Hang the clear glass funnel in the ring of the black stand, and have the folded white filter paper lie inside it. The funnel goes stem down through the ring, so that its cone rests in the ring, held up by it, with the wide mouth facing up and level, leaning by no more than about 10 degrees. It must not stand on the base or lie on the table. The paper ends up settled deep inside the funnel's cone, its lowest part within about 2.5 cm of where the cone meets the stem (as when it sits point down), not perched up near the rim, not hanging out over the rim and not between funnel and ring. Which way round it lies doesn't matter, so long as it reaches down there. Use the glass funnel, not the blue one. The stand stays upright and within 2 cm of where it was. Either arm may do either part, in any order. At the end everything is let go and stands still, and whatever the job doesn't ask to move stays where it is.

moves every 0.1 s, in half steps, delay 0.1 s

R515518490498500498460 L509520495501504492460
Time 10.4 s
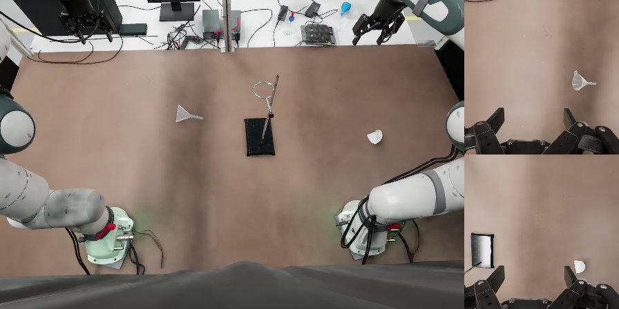C566 R623660429495600497599506509088e637599311 L385655426499600497600501508088e376599310

R531538480497500496460 L519542491504506486460
R548556470497500496460 L528562488505510478460
R559568464497498494460 L527574479507512475465
R568570457497498492468 L524572469509512475481
R551546463499496492479 L512546467509508481488
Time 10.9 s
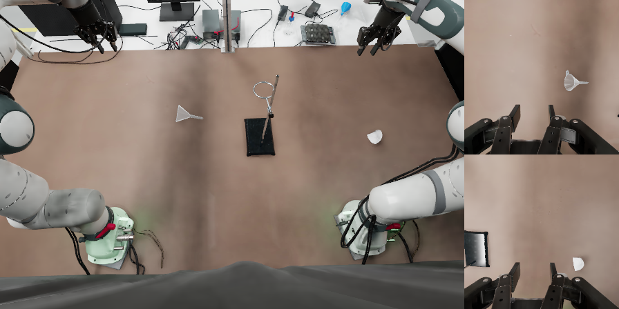C566 R628669426496600493600505507044e638599311 L390665427509600497599491504039e375599309

R550542458501496492487 L515544464511508481500
R552544459501496492500 L519546464511510479500
R561552454501496492500 L525558465513512476500
R552540461501496492500 L516546468511510481500
R552544459501496492500 L516550468511508481500
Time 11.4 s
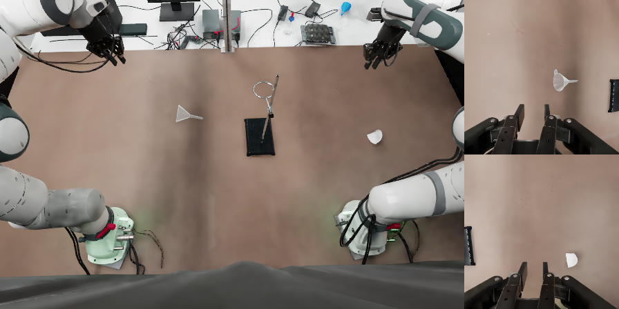C566 R637680421499599490600502507026e639598308 L395676424522597500597478498033e375598304

R554548459501496492500 L520550468513510480500
R560556456499496492500 L524558469513510476500
R549542462501496494500 L516544470513508482500
R552544461501496494500 L516546470513508482500
R554546461501494492500 L520546470513508480500
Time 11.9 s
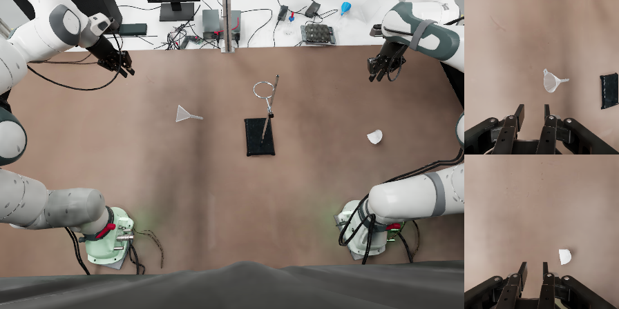C566 R645691415502599487600499507026e640598306 L400689421535594502593465492033e375597302

R560552456499494490500 L526554471515510476500
R547538464499494492500 L518540474513508482500
R547542462499496494500 L520544474514506484500
R551544463501496492500 L525548477515508482500
R560554460501496492500 L531558476515508478500
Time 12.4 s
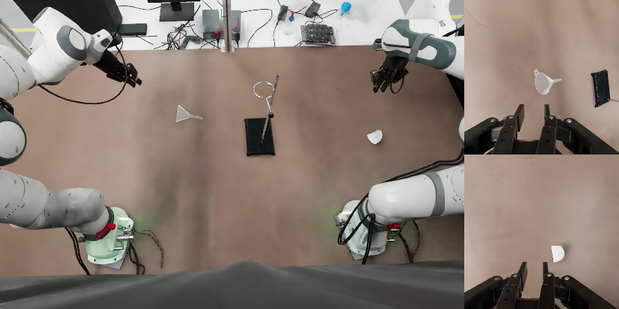C566 R654700409506598484600495507026e641598305 L405699418547588505588454485033e375597301

R547542466501494494500 L523544481512506483500
R547544464499494494500 L522550485512506485500
R549548464499494494500 L528556490514506484500
R557558463499496492500 L534566490515508480500
R546546470501496494500 L523556491512506485500
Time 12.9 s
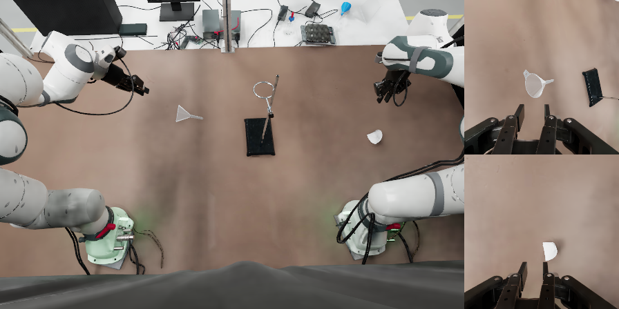C566 R662711403509598482599492507026e642598305 L411709414558581509581445478033e375597303

R546552470499496494500 L525560493510506487500
R548558472499494494500 L529560496512506485500
R555568469497494492500 L537566497512506483500
R543556478499494494500 L527554498510504489500
R541558477499496496500 L529554498509504491500
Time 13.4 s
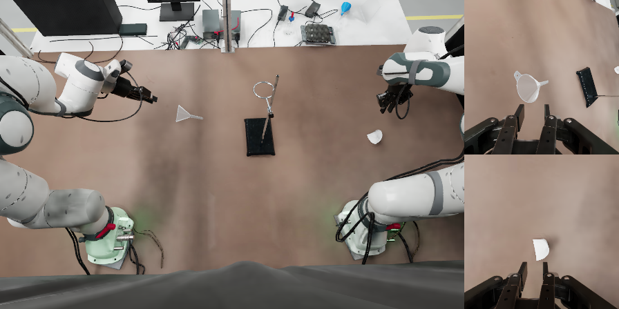C566 R670721397512597480599489507026e643598307 L417721412567574511573438472033e375599309

R537556481499496496500 L530546502509504493500
R537554481499494496500 L532542502509504493500
R533550482499494496500 L530540502509502495500
R528542486499494496500 L526534503509502495500
R524534489501496496500 L522528505506502497500
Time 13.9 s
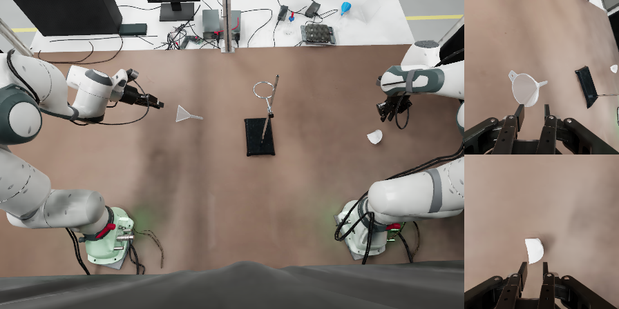C566 R675732394514597478599488508026e644599311 L422729412571569512569435469033e376602316

R519528492 L519520507
R517524494 L519516511
R515522494 L518512513
R515520494 L518512515
R515520494 L518512515
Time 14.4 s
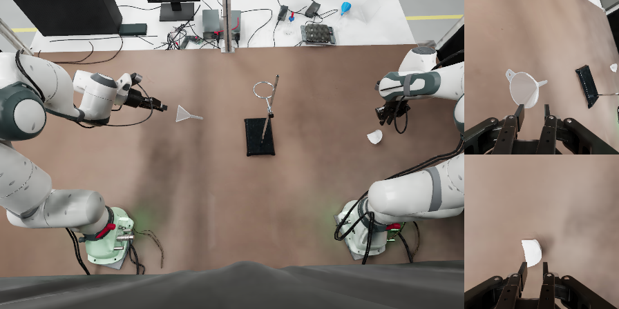C566 R676737392514597478599488508026e644600314 L425733411572569511568434468033e376603319

R515518494 L516512514
R513512496 L512508514
R513508496 L510506513
R512504498 L506502513
R512502498 L506502513
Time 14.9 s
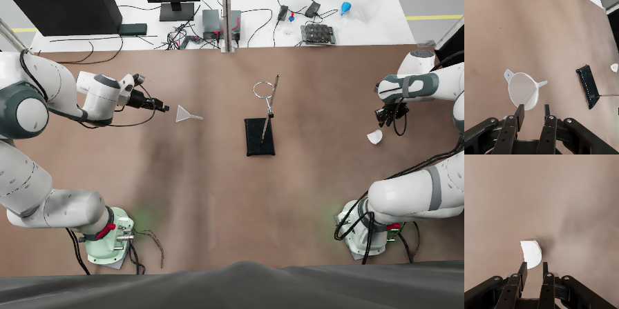C566 R677739392514597478599488508026e644600315 L426735411572569511568434468033e376604321

R510502497 L506500513
R510502497 L506500513
R510502497 L507502511
R510502497 L507502511
R510502497 L507502511
R508502497 L507502511
R504500499 L507502511
L505502509
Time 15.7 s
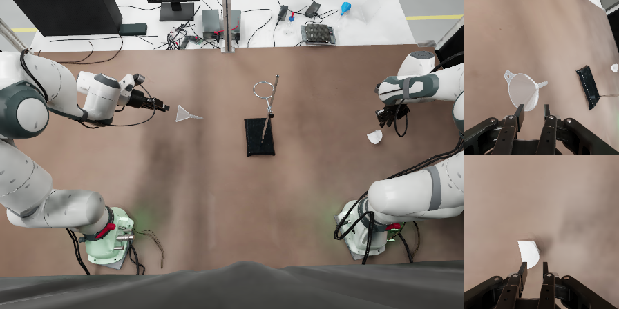C566 R678740392515596479599486509026e645600315 L426735412572568512568434468033e376604321

L503502506
L501500504
hold
hold
hold
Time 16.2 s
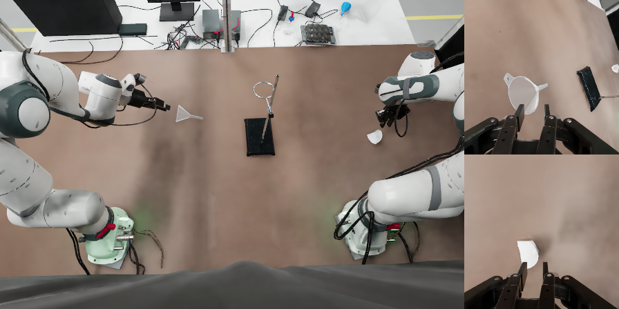C566 R678740392515597479599486509026e645600316 L427735413572568513568435467033e377604322

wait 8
R507520495498498500500 L518516500
R513542490496498499500 L538532501
R518566484 L556550504
R519586482494498501500 L566562507
R518584484494498501500 L557560512
R516576488 L545552514
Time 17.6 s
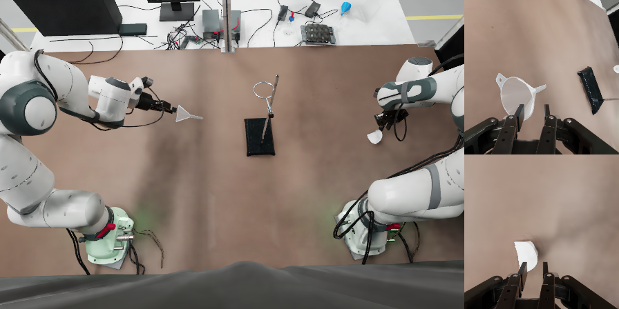C566 R679746389516596478599486510026e645601318 L435740412572568513568435467033e379606326

R513552494 L524532515
R510532497 L510516513
R510516499 L503504510
R510510501 L501500506
R510510501498498500473 L499498504502500502466
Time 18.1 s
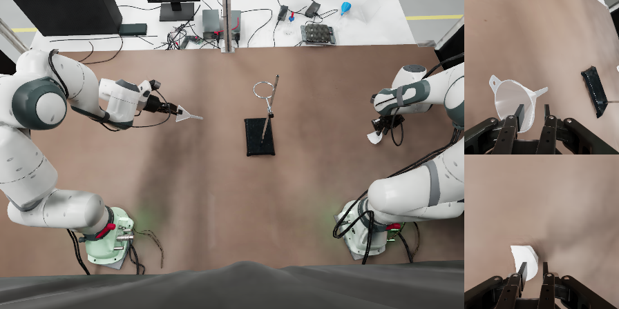C566 R680753388515596477599487510026e646603324 L439746414572569513568435467033e381610331

R510510501498498500473 L500500502502500502466
R510510501498498500473 L500500500500500502468
R510510501498498500488 L502500500500500500486
R510510501
R510510501
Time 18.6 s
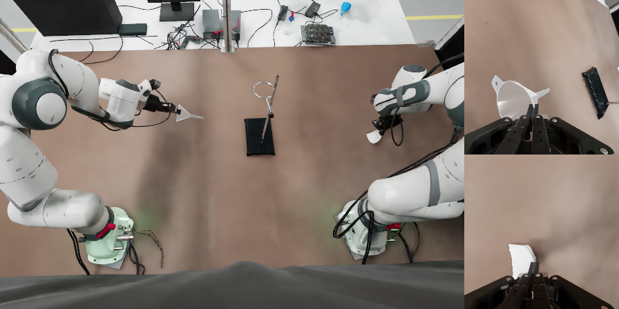C566 R680753388515596477599487511001e646603324 L439746415571569513569435467003e381610331

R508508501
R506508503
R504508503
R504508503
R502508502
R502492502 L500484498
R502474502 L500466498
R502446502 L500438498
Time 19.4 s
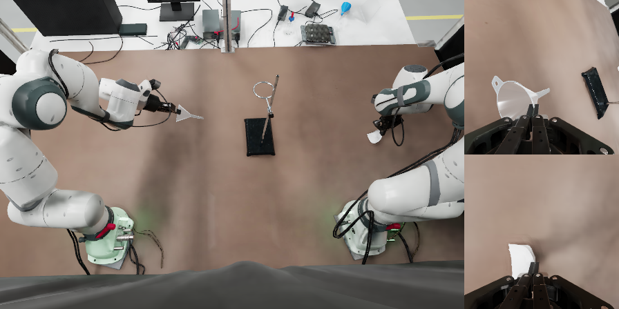C566 R681753388515596477598487511001e646603324 L439745415571569513569435467003e381610331

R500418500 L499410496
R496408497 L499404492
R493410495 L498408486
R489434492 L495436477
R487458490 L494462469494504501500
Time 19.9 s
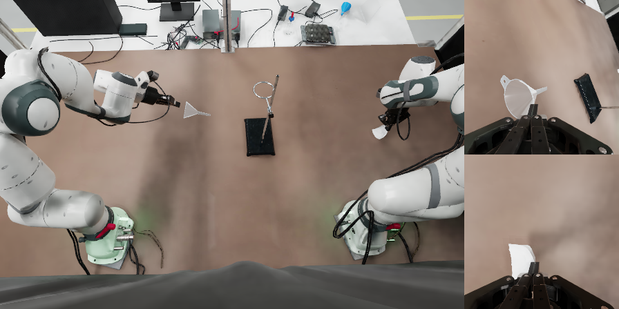C566 R683743389516596477598486511001e646601319 L440734418571568516569436466000e380607326

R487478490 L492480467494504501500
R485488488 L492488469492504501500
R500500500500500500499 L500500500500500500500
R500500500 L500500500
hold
